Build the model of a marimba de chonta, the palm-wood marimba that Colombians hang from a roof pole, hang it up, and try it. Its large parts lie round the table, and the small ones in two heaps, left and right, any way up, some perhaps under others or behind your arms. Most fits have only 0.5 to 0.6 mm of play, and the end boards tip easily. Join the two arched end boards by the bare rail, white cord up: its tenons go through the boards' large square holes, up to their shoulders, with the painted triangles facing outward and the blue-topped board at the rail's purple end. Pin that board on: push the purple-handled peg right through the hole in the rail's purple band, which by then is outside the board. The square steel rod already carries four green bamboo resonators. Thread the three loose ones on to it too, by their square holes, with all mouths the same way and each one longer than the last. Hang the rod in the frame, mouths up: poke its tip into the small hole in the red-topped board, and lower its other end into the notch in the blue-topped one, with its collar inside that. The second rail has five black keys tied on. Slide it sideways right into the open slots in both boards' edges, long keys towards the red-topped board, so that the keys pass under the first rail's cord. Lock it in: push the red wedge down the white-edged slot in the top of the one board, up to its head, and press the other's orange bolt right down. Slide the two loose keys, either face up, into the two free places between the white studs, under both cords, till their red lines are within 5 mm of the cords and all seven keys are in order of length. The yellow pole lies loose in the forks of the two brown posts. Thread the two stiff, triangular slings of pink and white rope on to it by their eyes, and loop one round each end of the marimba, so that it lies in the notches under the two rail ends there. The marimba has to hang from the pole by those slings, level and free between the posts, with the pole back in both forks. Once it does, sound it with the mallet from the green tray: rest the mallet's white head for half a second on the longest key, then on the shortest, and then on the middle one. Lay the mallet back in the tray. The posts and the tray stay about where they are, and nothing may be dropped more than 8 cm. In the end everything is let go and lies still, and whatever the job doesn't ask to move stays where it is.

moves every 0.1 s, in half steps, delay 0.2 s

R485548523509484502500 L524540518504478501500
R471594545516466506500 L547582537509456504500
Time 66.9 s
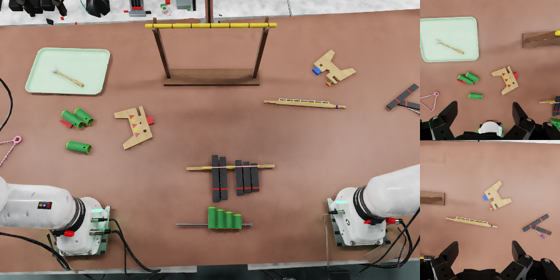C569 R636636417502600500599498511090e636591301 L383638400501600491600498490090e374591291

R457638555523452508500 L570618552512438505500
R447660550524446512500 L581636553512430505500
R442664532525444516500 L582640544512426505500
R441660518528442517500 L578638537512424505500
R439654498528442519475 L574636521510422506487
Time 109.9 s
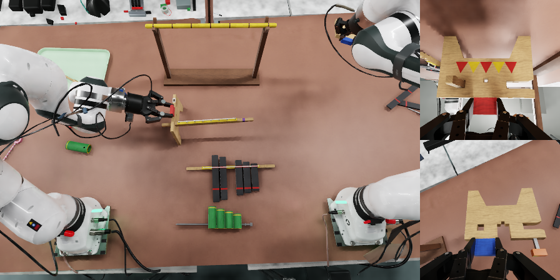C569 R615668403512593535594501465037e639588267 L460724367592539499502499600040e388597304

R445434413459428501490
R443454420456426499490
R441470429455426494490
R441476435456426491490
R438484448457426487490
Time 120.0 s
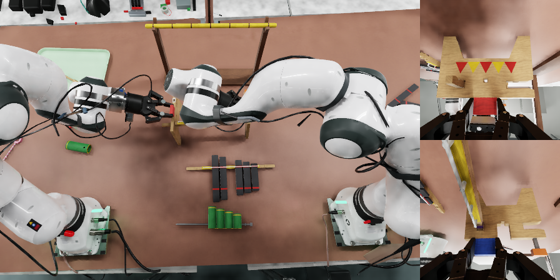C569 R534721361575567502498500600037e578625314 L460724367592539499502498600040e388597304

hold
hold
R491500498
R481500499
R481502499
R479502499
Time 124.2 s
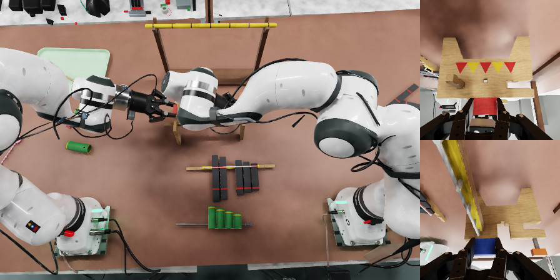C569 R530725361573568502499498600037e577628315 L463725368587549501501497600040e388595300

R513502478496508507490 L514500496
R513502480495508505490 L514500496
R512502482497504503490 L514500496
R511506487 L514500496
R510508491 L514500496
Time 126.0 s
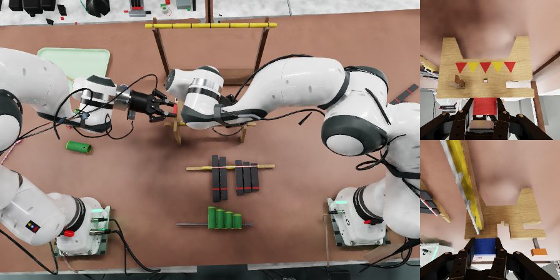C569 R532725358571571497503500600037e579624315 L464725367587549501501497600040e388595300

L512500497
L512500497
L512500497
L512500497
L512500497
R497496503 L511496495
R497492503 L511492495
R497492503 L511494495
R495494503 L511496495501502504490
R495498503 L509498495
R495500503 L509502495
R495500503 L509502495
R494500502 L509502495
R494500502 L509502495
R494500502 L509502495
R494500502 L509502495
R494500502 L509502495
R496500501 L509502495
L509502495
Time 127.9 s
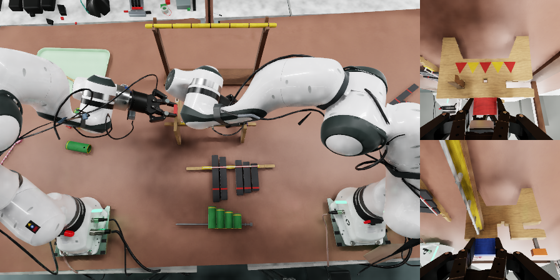C569 R532725358571570497503501600037e579625315 L464725367587550501501497600040e389595299

L509502495
L509502495
L509502495
L509502495
L509502495
L509502495
L509502495
R501496502 L509498495
R499492502 L509494495
R501494502 L509494495
R500496500 L509496495
R500500500 L509498495
R500502500 L509502495
L509502495
L509502495
L509502495
L509502495
L509502495
L509502495
L509502495
L509502495
L509502495
L509502495
L509502495
L509502495
L509502495
L509502495
L509502495
L505502497
R502498499 L502502499501500502490
R502498499500500500518 L502502499501500502518
R502498499500500500518 L502502499501500502518
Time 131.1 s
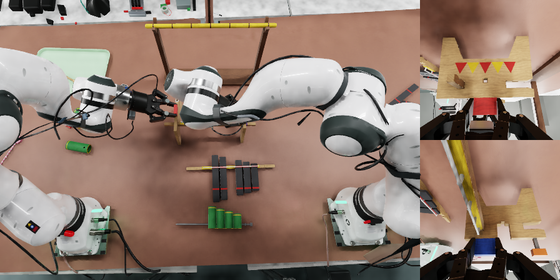C569 R532725358571571498502501600037e579625315 L464725368587550501501496600040e389595300

R502498499500500500518 L502502499501500502518
R502498499500500500515 L505500497500500500512
L512492492
L514486492
L514484496
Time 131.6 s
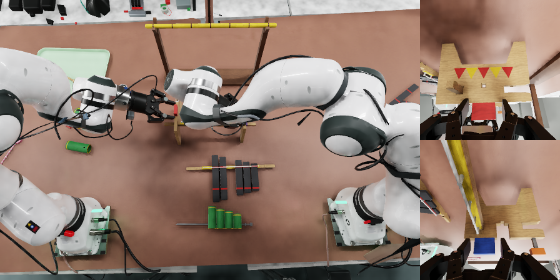C569 R531725358571571498502500600055e579625315 L462727368585552502501495600058e389595300

L510484499
L506484500
L505486503
L502488501
L502490501
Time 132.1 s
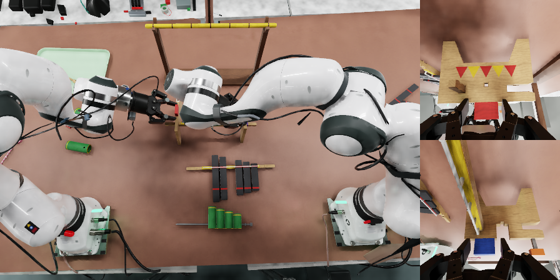C569 R531725358571571498502500600055e579625315 L464726367586551501501495600058e389595300

R487484499 L482480501
R473468499 L461470502
R463434500 L449434497
R455408502 L442404487498504501500
R479392520503504512500 L467396455500528506532
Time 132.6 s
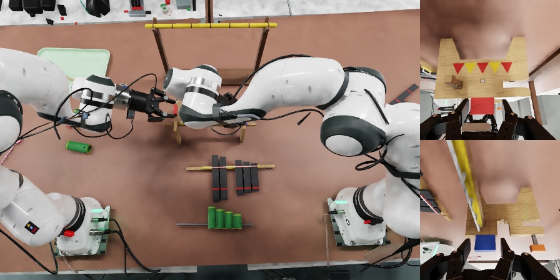C569 R530721358571571498503500600055e579624315 L461723370587550503500495600058e387594297

R506386538504508524500 L493398427503550512532
R547390558506514538500 L517422408505566517531
R577394568505520550500 L530448405506574521517
R596404565504524559500 L541468408508578523505
R606410556504526561500 L547480413509580525500
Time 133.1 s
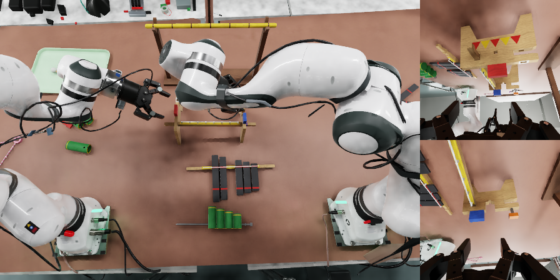C569 R532698370557582498512495599055e591613312 L462704356580555475534494594090e380590287

R603418545506524559500 L546488417511582524500
R593426537507522556500 L546494423513582524500
R579438532506520552500 L545502428515582523500
R569444531505518550500 L544510432516582522500
R556452530506516546500 L544514434518582520500
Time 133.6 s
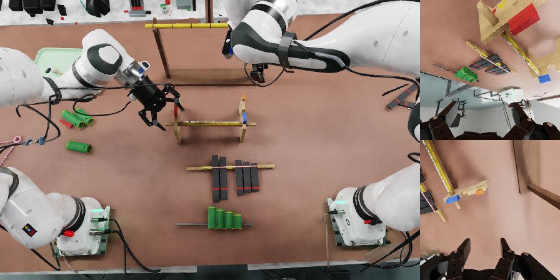C569 R548682382529596496527495596055e612596304 L471697338555564447573493568090e383590286

R547454529505516542500 L545514436519584518500
R535460524504514538500 L545516438522586513500
R527464522503510534500 L546518440522586511500
R512476513501506527500 L544520442522586506500
R501488504501504520500 L544522442522588504500
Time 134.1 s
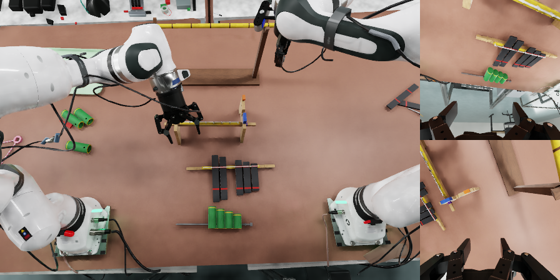C569 R560673390507600499538498592055e624590294 L482695318515575436598495517090e393592288

R491496498500502515500 L545526444523588502500
R486498495499500513500 L547528446523588500500
R486498495499500513500 L550532447522588498500
R485496498499500513500 L552534447520588497500
R491494498499500511500 L552540449519586495500
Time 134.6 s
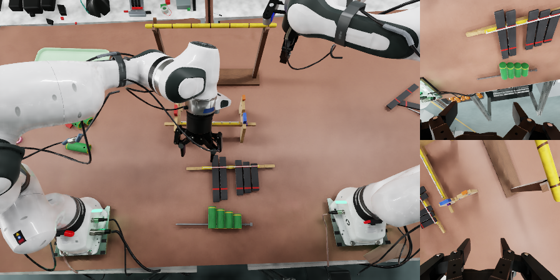C569 R561672390504600499539499592055e625589292 L490697303486583446595495469090e402595286

R498494499500500506500 L554546448519586493500
R499496498 L557560449516586491500
L563572448515588488500e566538501
R495502497 L567596449514588484500e569542502
R496502499 L571614448512586482500
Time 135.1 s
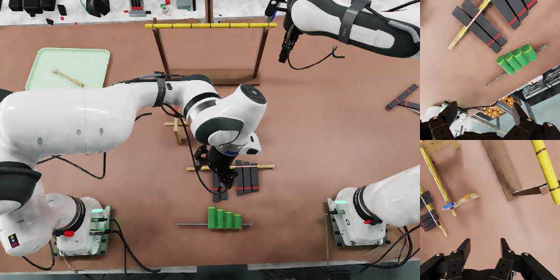C569 R560671390500600499540501592055e626589291 L498703288468589469565497424090e412599283

L567628451510580483500
L564638454508576483500
L557634460505568486500
L550626464505564486500
L544610471503556487500
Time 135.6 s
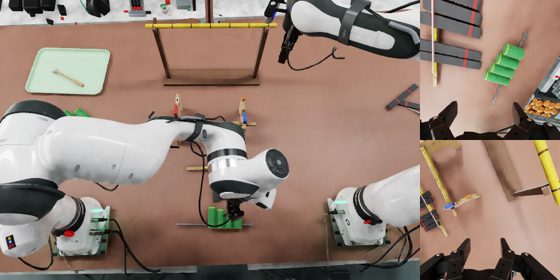C569 R560672390500600499539501592055e626589291 L508724274468594491522498403090e422605281

L541598476503550487500
L537582482503544489500
L531570485502538491500
L525548493502528493500
L519532501501520496500
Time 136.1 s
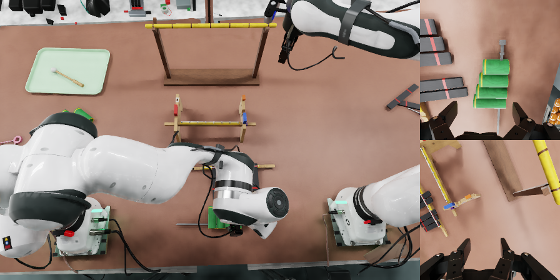C569 R560672390500600499539501592055e626589291 L513741267472596501495499400090e430612279

L517518508501514496500
L517512510501512496500
L517512510501510496500
L515512510501510496500
L512512507499508498500
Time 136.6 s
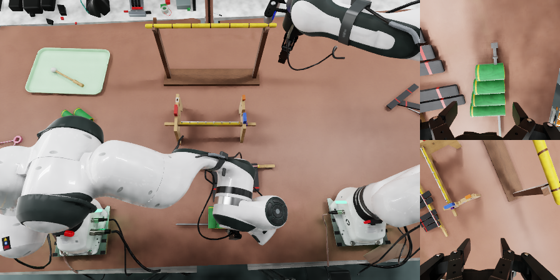C569 R560672390500600499539501592055e626589291 L514743266473596503490500401090e432613279

L509510504
L507508502
L507504502
L504500501
hold
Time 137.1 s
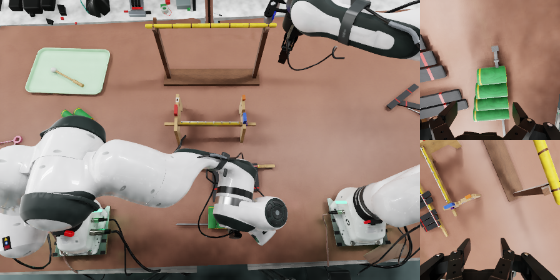C569 R560672390500600499539501592055e626589291 L515745267474597504486500401090e433614279

hold
hold
hold
hold
hold
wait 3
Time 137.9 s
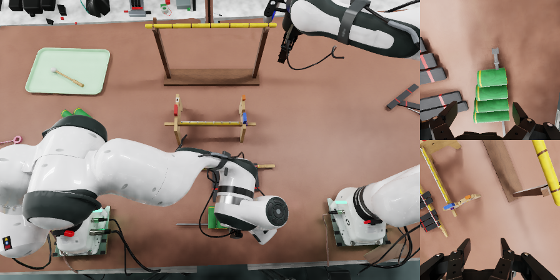C569 R560672390499600499539501592055e626589291 L516745267475597503486500401090e433615280

L499516490500484500500
L502532479500470500500
L502532477500470500500
L502542479498478501500
L503544481498486499500
L504542484498488499500
L503540487499490498500
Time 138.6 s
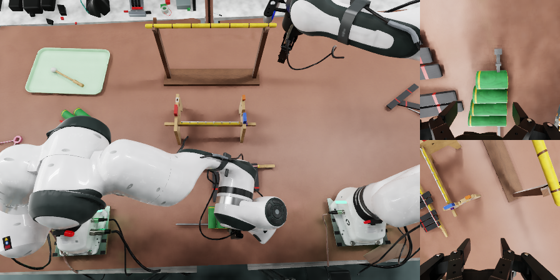C569 R560672390499600499539501592055e626589291 L515751266473596502495500400090e435617280

L503532489499492498500
L504528491499492498500
L504524493501492498500
L504520493501492498500
L504520493501494498500
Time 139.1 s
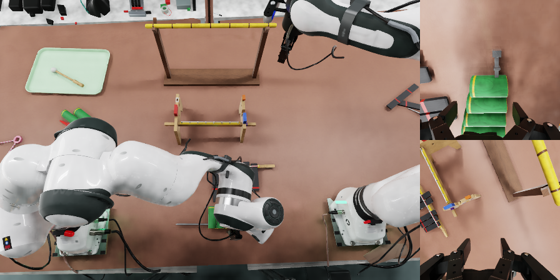C569 R560672390499600499540501592055e626589291 L514755265473596500497499400090e437619281

L504522493501494498500
L505520495501494498500
L505516495501494498500
L507512496501494498500
L507508496503494497500
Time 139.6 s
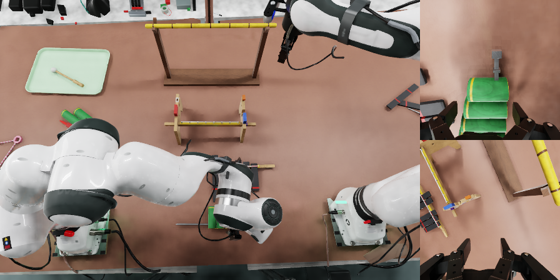C569 R560672390499600499540501592055e626589291 L514758265473596500497499400090e438620281

L507506496503494495500
L505506495501494498500
L503504495
L499502496500498500460
L499500498498498501460
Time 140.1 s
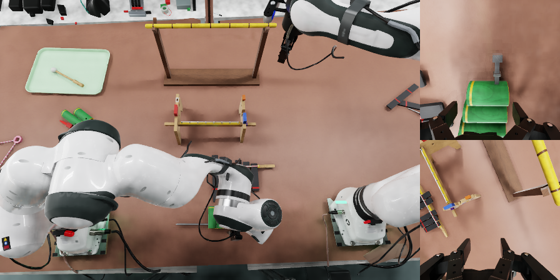C569 R560672390499600499540501592055e626589291 L515759264474597501499501400090e438621280

L499500498498498501460
L499500498498498501460
L499500498498500501460
L499500498498500501460
L499500498498500501460
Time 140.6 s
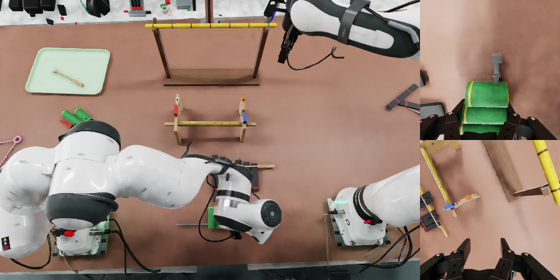C569 R560672390500600499540501592055e626589291 L515759264474597501499501400064e438621280

hold
hold
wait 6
L499464498
L499430498
L495396505
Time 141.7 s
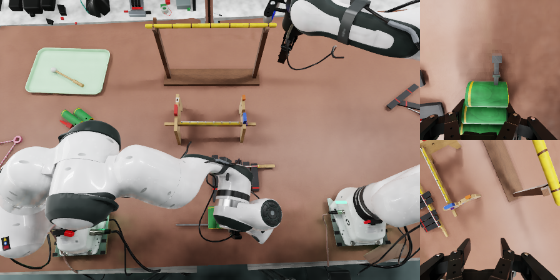C569 R560672390500600499540501592055e626589291 L515759264474597500500500400064e437620280

L486370518500500500490
L459360557494494502490
L435362590489488505490
L407382623485484506490
L391400639481480507490
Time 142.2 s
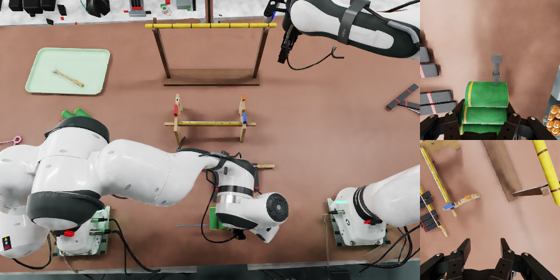C569 R560672390500600499540501592055e626589291 L516742266474596494503495400064e431613281

L382412640479478506490
L381418634479478506490
L382420629479478508490
L385418626481480507490
L388418623481480507490
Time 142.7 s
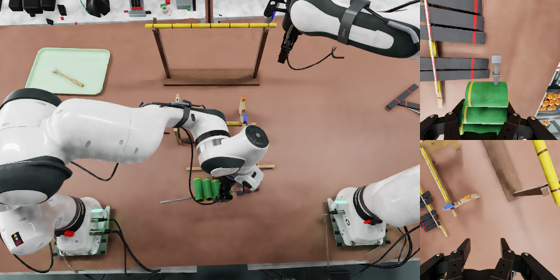C569 R560672390500600499540501592055e626589291 L500727293473593474518479404064e417603290

L390418621479478508490
R460504474515488502500 L392418621479478508490
R417508448530476504500 L396416621477478506490
R383512422543468507500 L406418619477478506490
R374516402550464509500 L411420615479478506490
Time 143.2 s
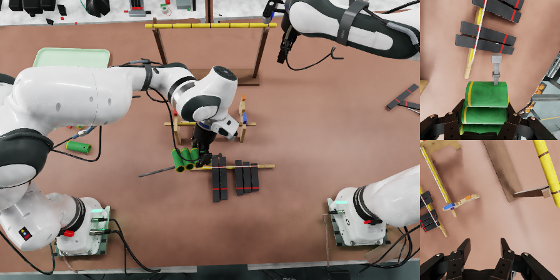C569 R555672389499600503535497593055e626589289 L482715318475587457533466412064e407600296

R382516393551464513500 L421426606481480507490
R392516399552464515500 L431434597481482507490
R396516406550464517500 L442444584481486507490
R395516410549464520500 L451454578483488507490
R393516411547464522500 L458464567486490508490
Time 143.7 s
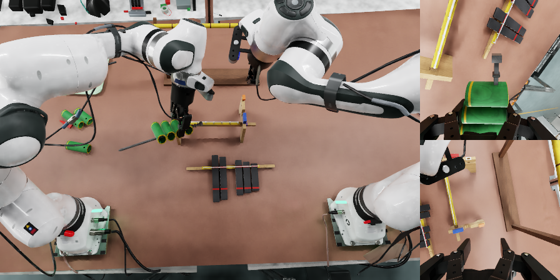C569 R526673371488593534514468594055e627588279 L467702339480580443545456422064e402601302

R391516409544464523500 L462466560486490508490
R389516410542464526500 L474474540489494507490
R387516411541464528500 L482482524493496506490
R391518420535466528507 L489486511
R423522444520474521507 L488486503
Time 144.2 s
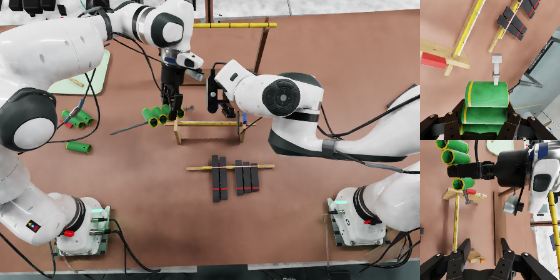C569 R502674354465575557499439579055e626588274 L461698349482575437549451428064e402604309

R425522452515476519507 L488486501
R437512467510480516500 L488486501
R418510456512476520500 L488488503
R404512443515472523500 L491492505
R398516438515472523500 L493498504
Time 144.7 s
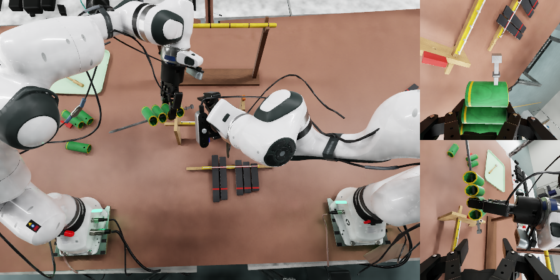C569 R488676343448558562496425567062e621589277 L461697348482574436550451429064e402605310

R401520440512474522500 L495500503
R407526455509478518500 L496502501
R415532469506482513500
R426540493502488508500
R433548512499492502500
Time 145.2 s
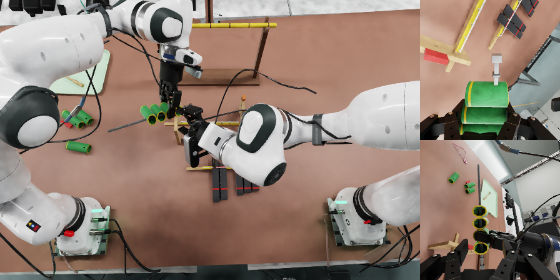C569 R471676334430541559499417555062e614591287 L460696349482574435551451429064e402605310

R442550522496496499500e454542597
R447552525493496498500e458542590
R462544514495496495500
R479534506496494493500
R491524498498494492500
